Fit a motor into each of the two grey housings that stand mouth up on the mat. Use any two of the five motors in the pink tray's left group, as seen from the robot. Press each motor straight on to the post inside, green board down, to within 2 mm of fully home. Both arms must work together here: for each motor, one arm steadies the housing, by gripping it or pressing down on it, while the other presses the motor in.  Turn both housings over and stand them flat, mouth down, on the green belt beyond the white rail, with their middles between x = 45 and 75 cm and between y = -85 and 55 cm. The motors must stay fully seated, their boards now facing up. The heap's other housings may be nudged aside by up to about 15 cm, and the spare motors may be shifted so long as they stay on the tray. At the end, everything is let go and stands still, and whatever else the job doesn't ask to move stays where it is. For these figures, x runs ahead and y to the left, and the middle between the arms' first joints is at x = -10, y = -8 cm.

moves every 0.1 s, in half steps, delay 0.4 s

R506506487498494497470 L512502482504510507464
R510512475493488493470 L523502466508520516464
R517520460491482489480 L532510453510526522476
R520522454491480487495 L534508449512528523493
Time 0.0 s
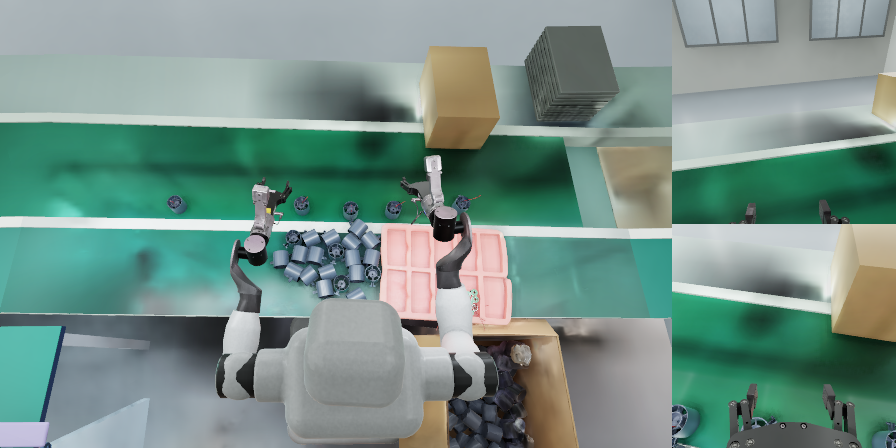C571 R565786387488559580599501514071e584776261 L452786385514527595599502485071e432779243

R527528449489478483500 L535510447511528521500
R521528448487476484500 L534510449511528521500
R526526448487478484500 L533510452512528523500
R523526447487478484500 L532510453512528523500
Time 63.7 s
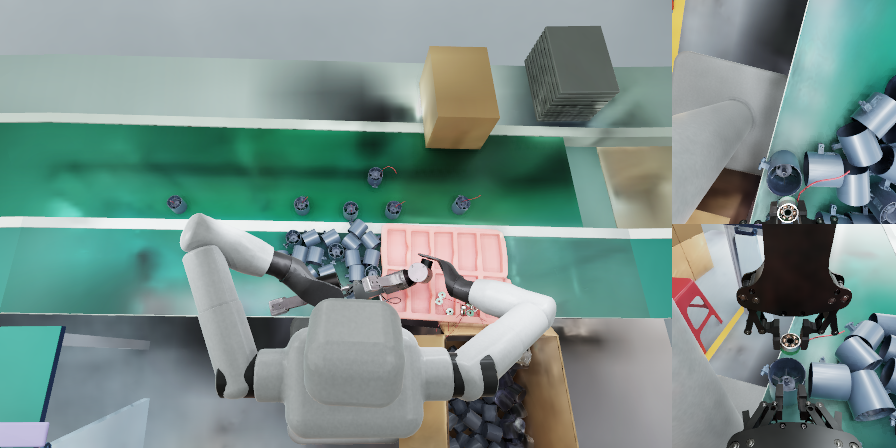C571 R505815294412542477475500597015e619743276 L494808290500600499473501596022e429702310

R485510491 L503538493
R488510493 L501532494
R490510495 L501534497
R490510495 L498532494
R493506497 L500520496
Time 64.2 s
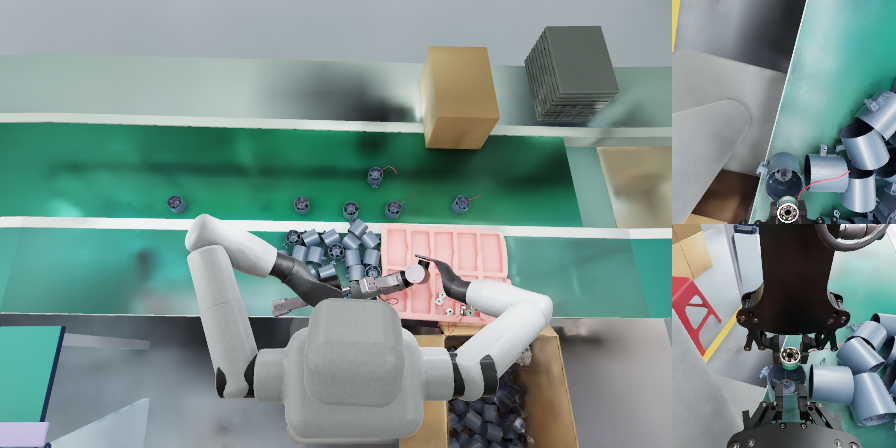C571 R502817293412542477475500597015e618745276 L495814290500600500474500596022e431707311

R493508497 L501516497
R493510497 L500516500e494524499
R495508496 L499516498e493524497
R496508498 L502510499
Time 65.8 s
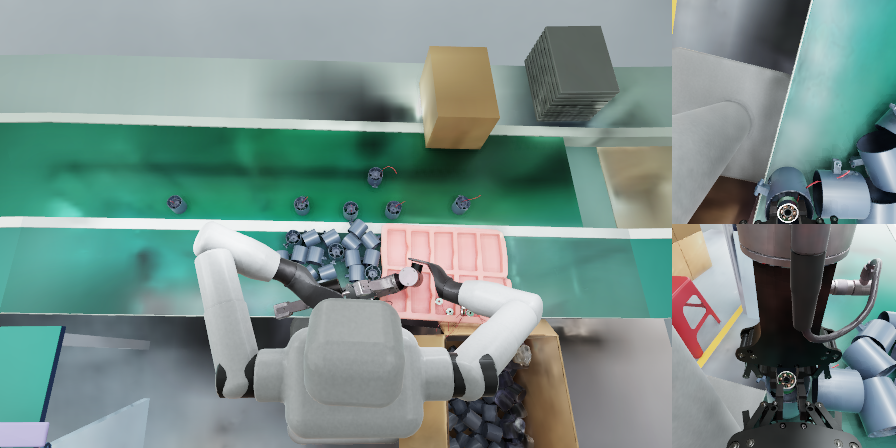C571 R499822292412542477475500597014e614748278 L495824290500600499474501596022e431717311

R503506498
R503506498
R503506498
R503506498
R503506498
R503506498
R503506498
R503506498
R503506498 L501502502
R503506498 L501504502
R503506498 L500506500
R503506498 L499506498
R503506498 L499504498
R503506498
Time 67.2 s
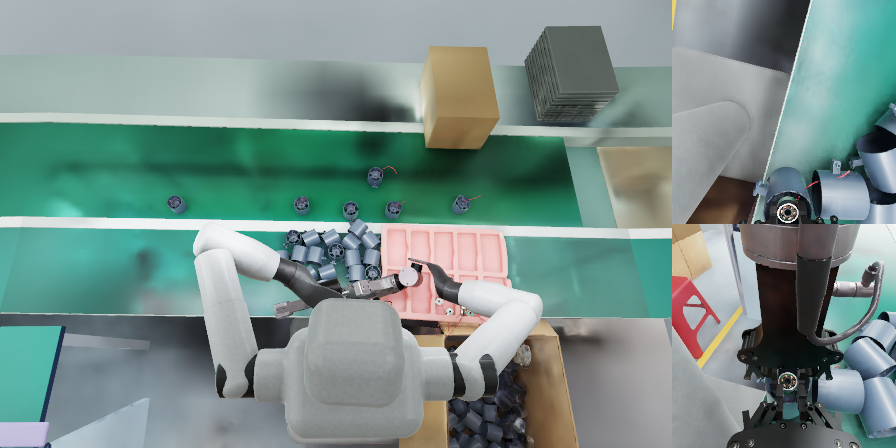C571 R499822292412541477475500597014e614748278 L495824290500600500473500596022e431717311

R503506498 L499504498
R503506498 L499504498
R503506498
R503506498 L502502499
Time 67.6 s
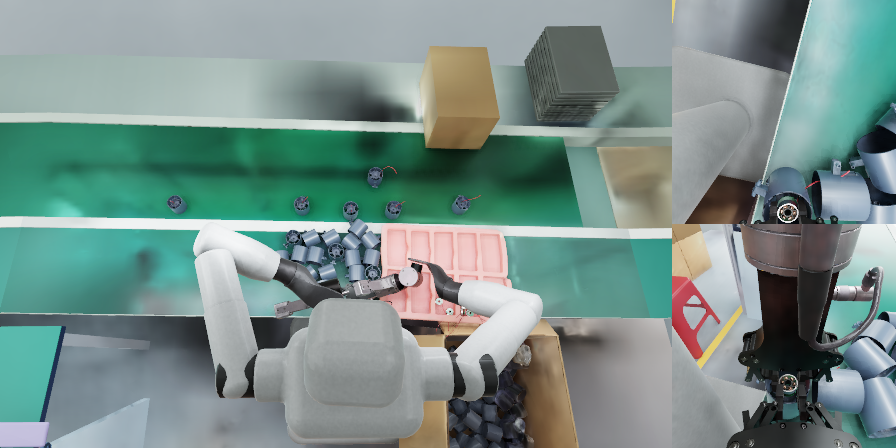C571 R499822292412541477475500597014e614748278 L495825290500600500473500596022e431717311

R503506498 L502504499
R503506498
R503506498 L500504500
R503506498
R503506498
R503506498
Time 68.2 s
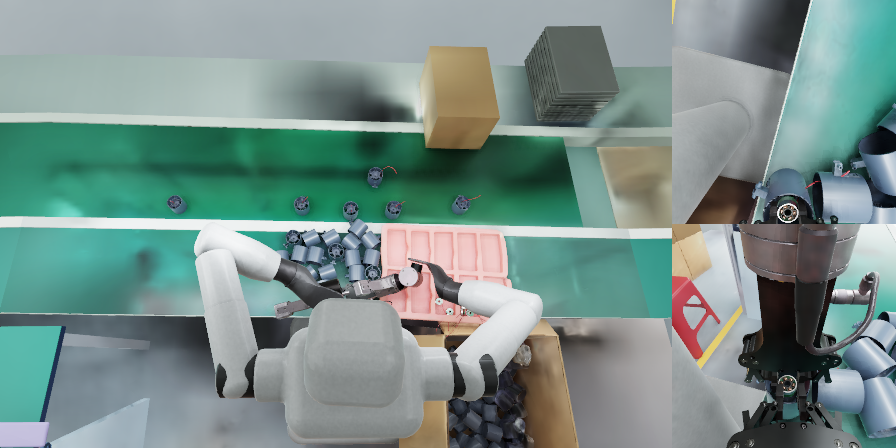C571 R499822292412541477475500597014e614748278 L495826290500600499473501596022e431718311

R503506498
R503506498
R503506498
R503506498
R503506498
R503506498
R503506498
R503506498
R503506498
R503506498
R503506498
R503506498 L500506500
R503506498 L500510500
R503506498 L498512501
R503506498 L500512500
R503506498 L500510500
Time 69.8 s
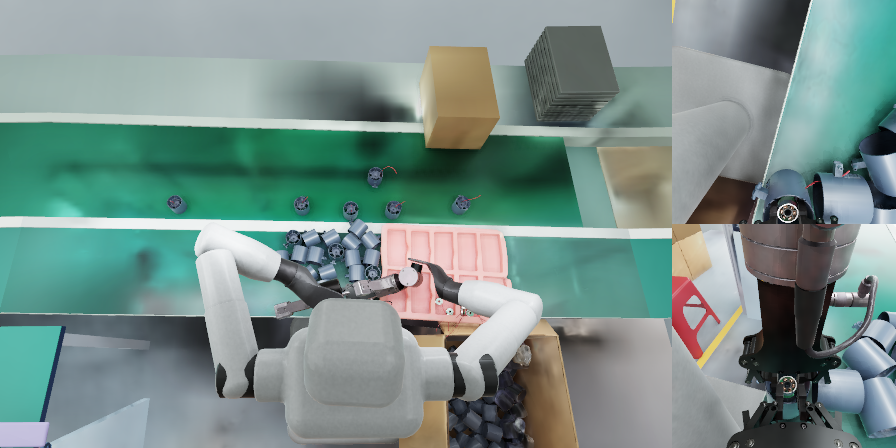C571 R499822292412541477475500597014e614748278 L495827290500600499474501596022e431719311

R503506498 L500506500
R503506498 L500506500
R503506498 L500506500e495512496
R503506498 L500506500e495512496
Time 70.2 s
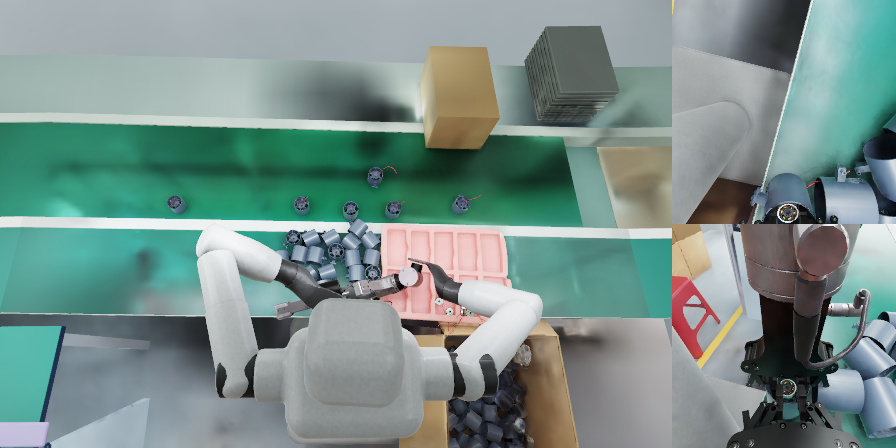C571 R499822292412541477475500597014e614748278 L495828290500600499474501596022e431720311

R503506498 L500504500
R503506498 L500504500
R503506498 L500504500
R503506498 L500504500
R503506498 L500504500
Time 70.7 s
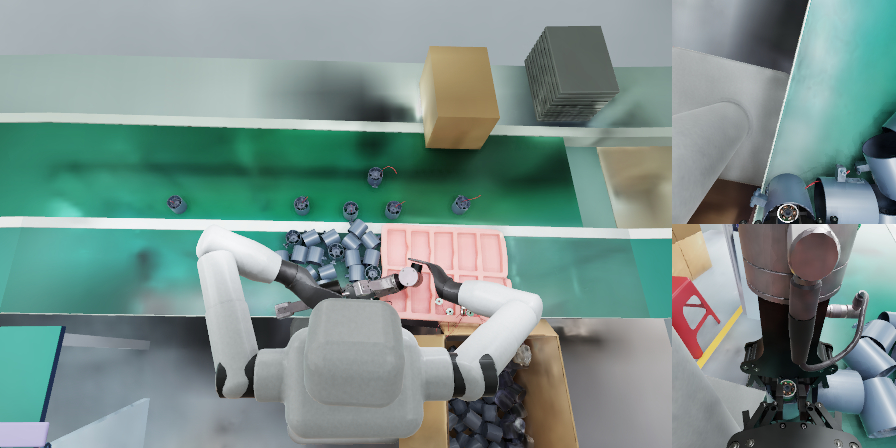C571 R499822292412541477475500597014e615748277 L495829290500600500474500597022e431721311

R503506498 L500504500
R503506498 L500504500
R503506498 L500504500
R503506498 L500504500
R503506498 L500504500
R513494501 L500502500
R521482503 L500498500
R541468512 L498480501
R554456517 L498464501
R550462522495504503540 L500442504
R537470521487508506540 L500428504
R525480517487508506540 L502438506502500496490
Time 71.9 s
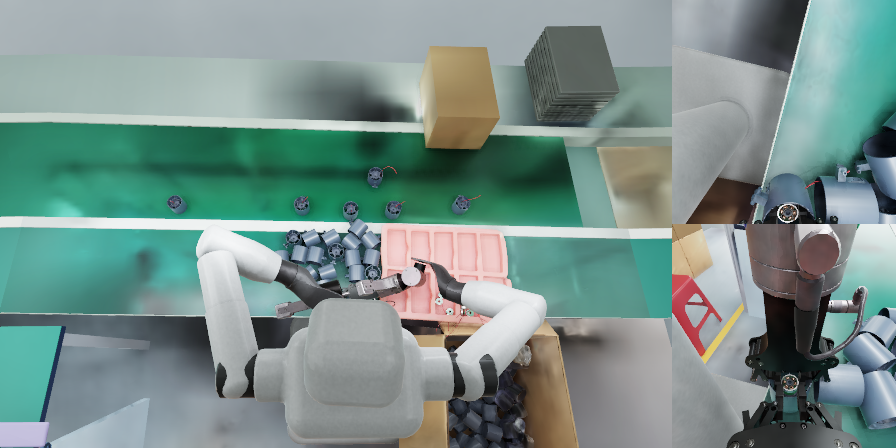C571 R503820292413543476474501597014e617745276 L495828290500600499473501596022e431719311

R524482523484512508526 L504450507497492485490
R522478524476516511514 L502454503489484476490
R523480528473518510505 L501452509488480470490
R520480530473518510500 L500450512489478469490
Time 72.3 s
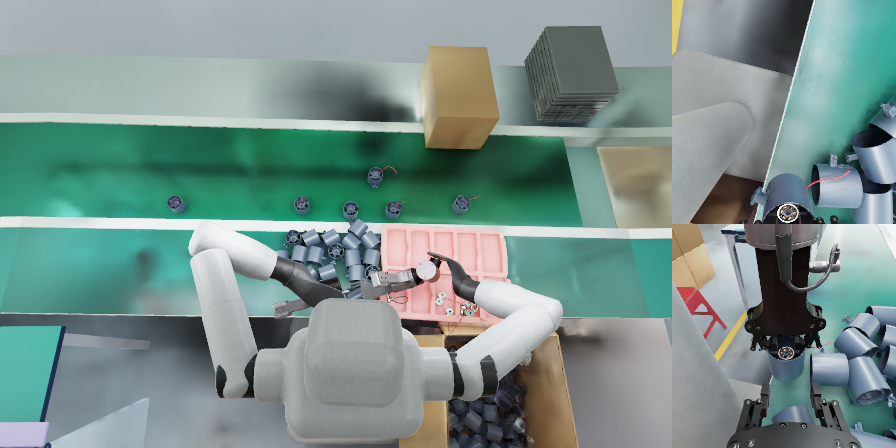C571 R512814296411538477478507597056e622741273 L495816290501600499473501596022e426713309

R516482532473520510500 L501452516489478472490e416486440
R515482531473520510500 L501454521489480472490e428488440
R517482530472518511500 L501458531490480470490
R516482532472518511500 L500460533489478472490
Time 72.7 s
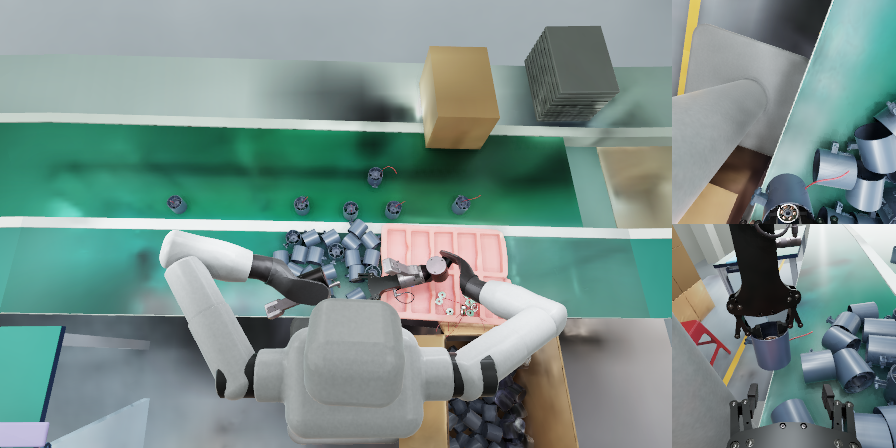C571 R516809301405527482489525596069e623740272 L495807290521597491463516592022e411710301

R515482533474518512500 L499466539489478472490
R515480531474518512500 L499470546489478472490
R512480530473518510500e504508483 L497478547489478472490
R511480531473518510500e504508483 L498482549489480472490
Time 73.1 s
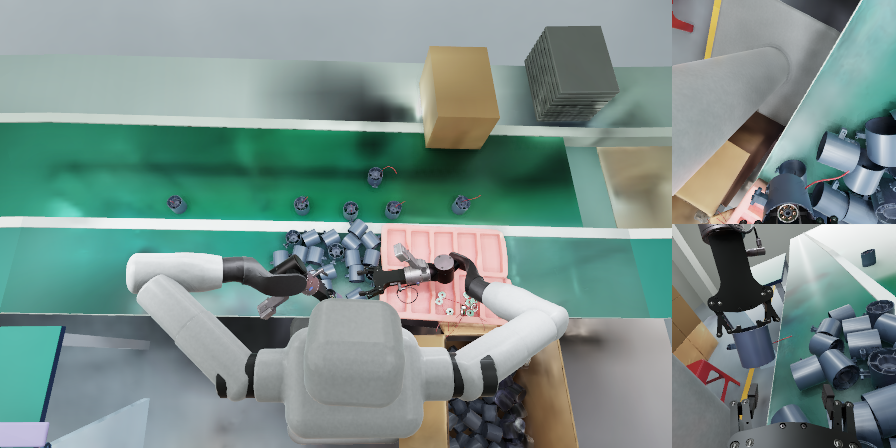C571 R519805308402517491499544590069e623741270 L496799293542590486457533584022e398709289

R507478533473518513500 L497486547487480473490
R506478532472518511500 L497488550489478472490
R502476532472518511500 L497490550489478472490
R497474533474518512500 L495492548487480473490
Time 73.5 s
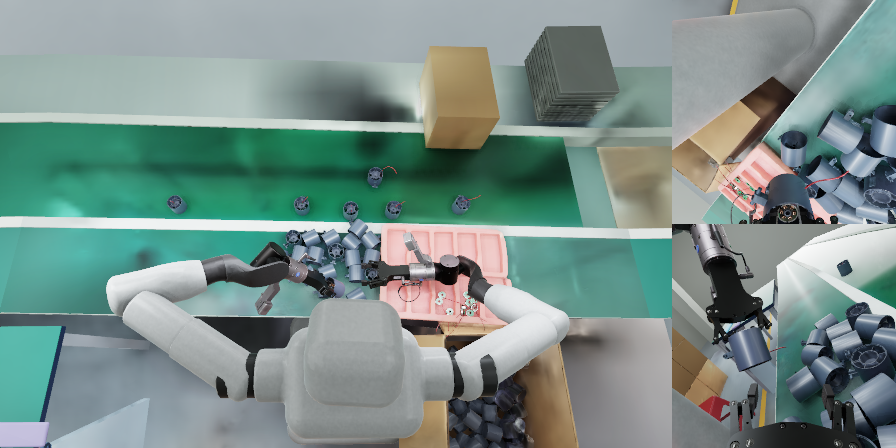C571 R521801314400508502506562578069e624742268 L497793302562577486455550574023e391710281

R492474532474518512500 L498490549486480471490
R490474528473518513500 L497490550487478473490
R487474528473518513500 L495490548487480473490
R486476526473518510500 L497490547487480473490
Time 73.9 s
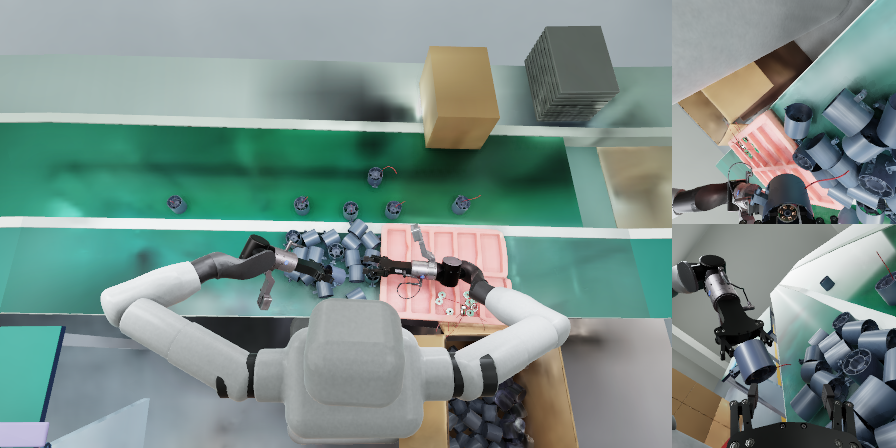C571 R522797321401501514510577562069e624742266 L497791311579561489458566562023e389713277

R482474524474518512500 L500492548487480473490
R479474523473516513500 L501490545488480470490
R479474523473516513500 L499490546489480472490e508534505
R477472524474518512500 L499492546487482473490
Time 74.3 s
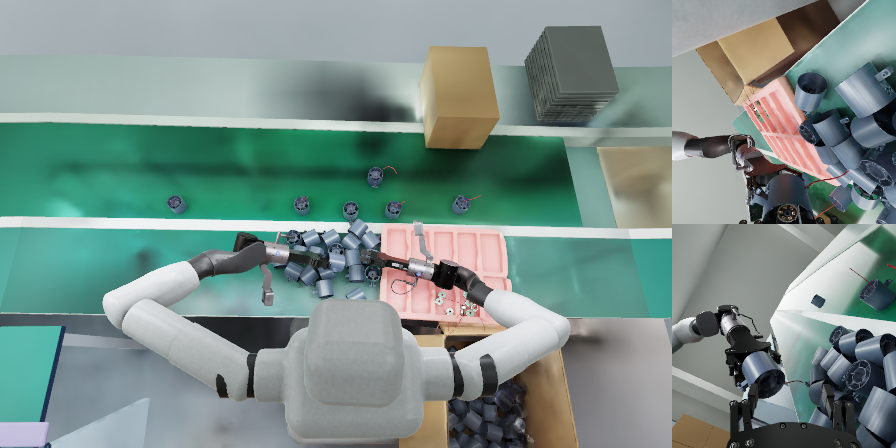C571 R519793328404498528511589543069e625743265 L497788321591542497465580549023e389717277

R478474521476516511500 L501490542487482473490
R482478516480512510500e497512488 L501494535490486478490
R485480514485510510500e497512488 L500494529492488484490
R491486508490508507500 L500496519496494491490
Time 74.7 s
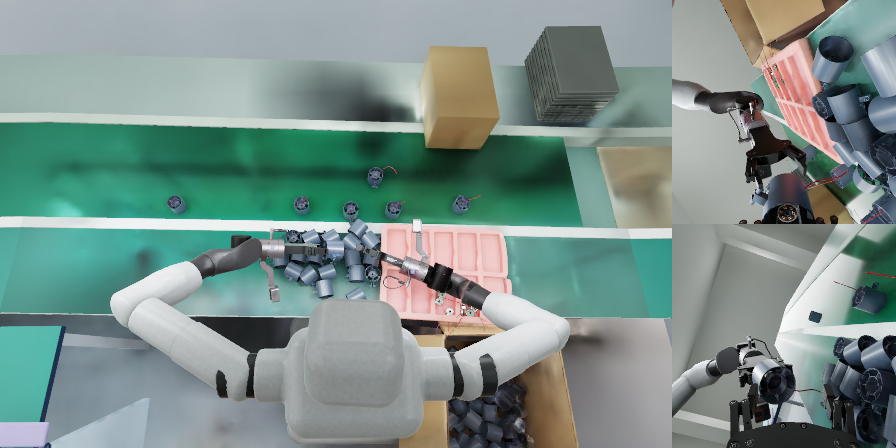C571 R516790333409498541508597522069e625743264 L497785330597521507478590537023e391722278

R493488507493506504500 L500494514497496492490
R494488509492506505500 L501494516496494491490
R492488510492506505500 L502492518496492491490
R492488510492506505500 L501494516496492491490
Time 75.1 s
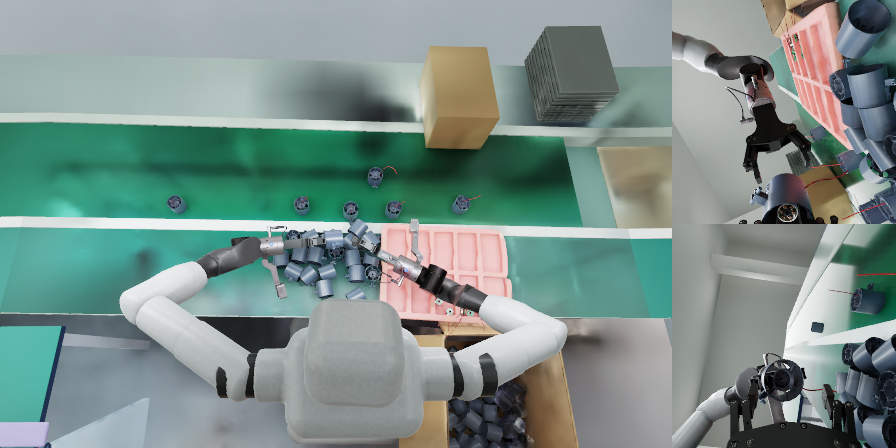C571 R513787336412499548504599510069e624745262 L497785335599510514486594530023e393726280

R492486510492506505500 L499492517495494489490
R492486510493506504500 L499494517495494489490
R494490506497504502500 L502496511498496494490
R498492501e498508489 L502498503
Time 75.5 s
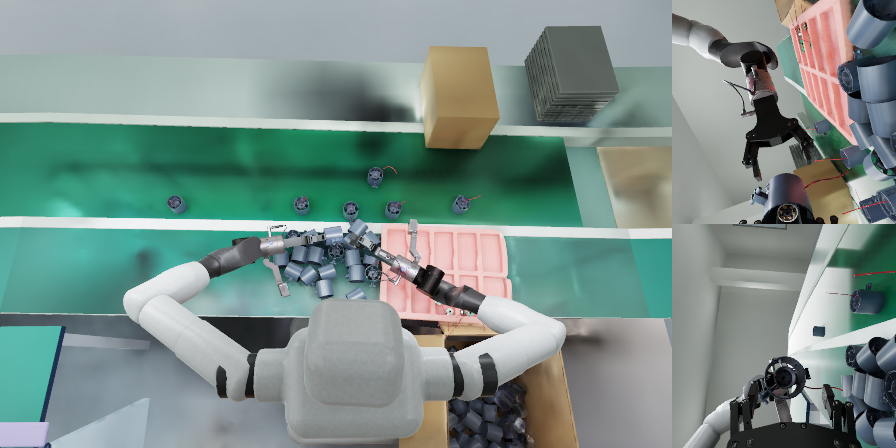C571 R512786337414500552502600503069e624746262 L497784338598504518491596527023e394728281

R501494502e498508489 L500496504
R498496501 L499496503
R498496501 L499496503
R498496501 L501496502
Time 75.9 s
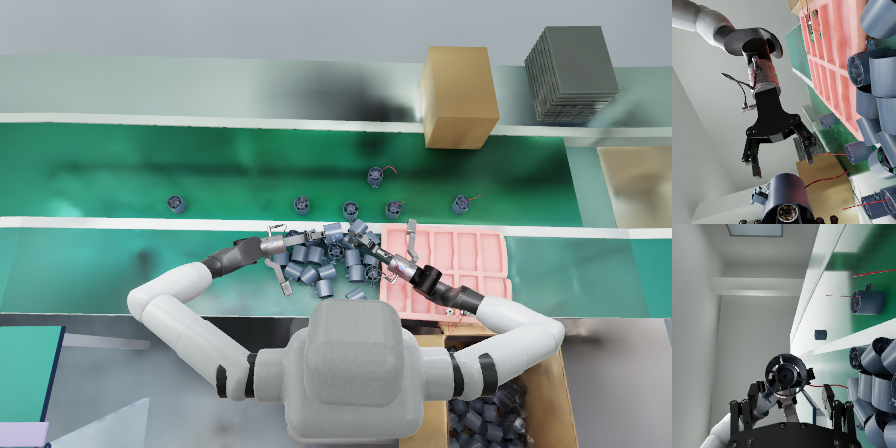C571 R511785339416501554501600500069e624746262 L497784340598500521495597525023e395730281

hold
hold
hold
hold
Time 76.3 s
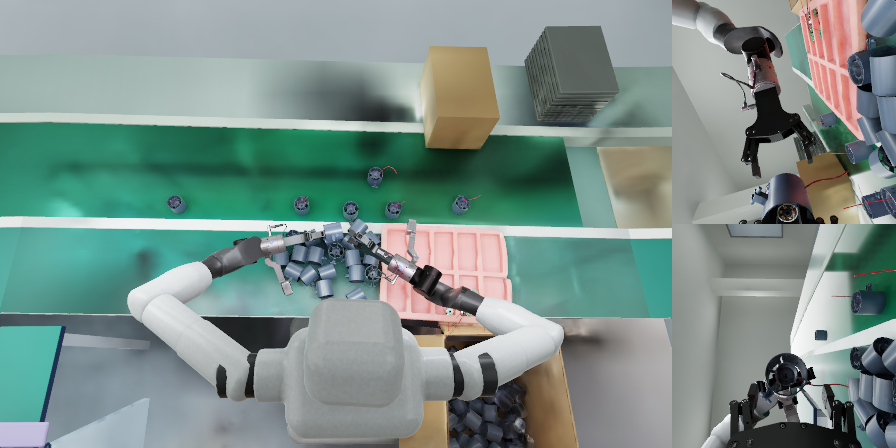C571 R511784339416500554500600500069e623747261 L497783340598500521495597525023e395730281

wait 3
R488496508
R479494516
R478492517
R485496514
R489498512e488518496
R490500511e487520494
R489502509
